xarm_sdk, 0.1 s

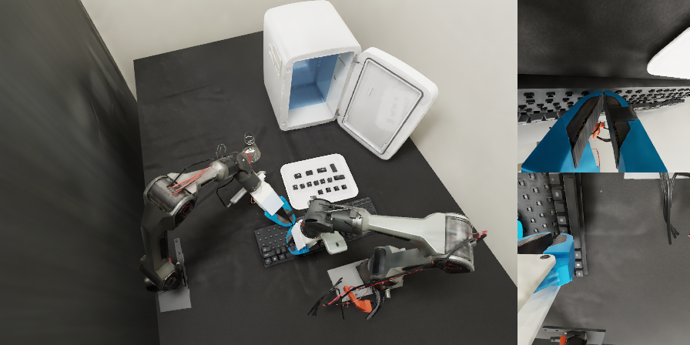R 89 -74 55, 0 4 -100, -97 -26 -1, 13. L 173 -75 31, -39 -55 -73, 64 -74 22, 0. Camera -135 26 955, 48 0 -88, -2 -100 -2
right.set_servo_cartesian([88.7, -73.7, 55.0, -179.5, 2.4, -75.2])
right.set_gripper_position(81)
left.set_servo_cartesian([172.9, -75.4, 31.0, 163.4, 40.1, 29.8])
left.set_gripper_position(0)

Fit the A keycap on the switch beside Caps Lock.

right.set_servo_cartesian([90.5, -26.2, 56.2, -178.7, 2.7, -75.1])
right.set_gripper_position(53)
left.set_servo_cartesian([171.5, -72.3, 9.2, 166.3, 39.0, 32.0])
